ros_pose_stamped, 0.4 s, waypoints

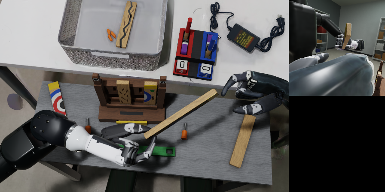R 395 -113 236, -59 78 22, 80 58 10, 33, tips -29 84 168, -31 139 177, -32 98 117, -51 101 113, -69 103 108. L 317 44 225, 54 -83 16, -84 -55 -3, 11, tips -12 103 166, -14 137 176, 0 104 118, 20 108 119, 38 109 119. Camera 150 50 875, 36 3 -93, 8 -100 0
right_pose: {position: {x: 0.3953, y: -0.1134, z: 0.2363}, orientation: {x: -0.248, y: -0.574, z: -0.382, w: 0.681}}
right_gripper: {position: 0.0332}
right_thumb: {thumb_x: -0.0291, thumb_y: 0.0836, thumb_z: 0.1677}
right_index: {index_x: -0.0313, index_y: 0.1386, index_z: 0.1769}
right_middle: {middle_x: -0.0325, middle_y: 0.0978, middle_z: 0.1168}
right_ring: {ring_x: -0.0512, ring_y: 0.1005, ring_z: 0.1129}
right_little: {little_x: -0.0688, little_y: 0.1029, little_z: 0.1076}
left_pose: {position: {x: 0.3173, y: 0.0439, z: 0.2248}, orientation: {x: 0.563, y: -0.319, z: 0.676, w: 0.353}}
left_gripper: {position: 0.0110}
left_thumb: {thumb_x: -0.0120, thumb_y: 0.1028, thumb_z: 0.1664}
left_index: {index_x: -0.0139, index_y: 0.1366, index_z: 0.1762}
left_middle: {middle_x: 0.0002, middle_y: 0.1043, middle_z: 0.1176}
left_ring: {ring_x: 0.0198, ring_y: 0.1076, ring_z: 0.1192}
left_little: {little_x: 0.0376, little_y: 0.1094, little_z: 0.1194}

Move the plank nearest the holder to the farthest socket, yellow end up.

right_pose: {position: {x: 0.4161, y: -0.0814, z: 0.2755}, orientation: {x: -0.231, y: -0.516, z: -0.383, w: 0.730}}
right_gripper: {position: 0.0334}
right_thumb: {thumb_x: -0.0291, thumb_y: 0.0837, thumb_z: 0.1676}
right_index: {index_x: -0.0313, index_y: 0.1383, index_z: 0.1769}
left_pose: {position: {x: 0.3211, y: 0.0445, z: 0.2243}, orientation: {x: 0.564, y: -0.312, z: 0.681, w: 0.348}}
left_gripper: {position: 0.0000}
left_index: {index_x: -0.0139, index_y: 0.1361, index_z: 0.1760}
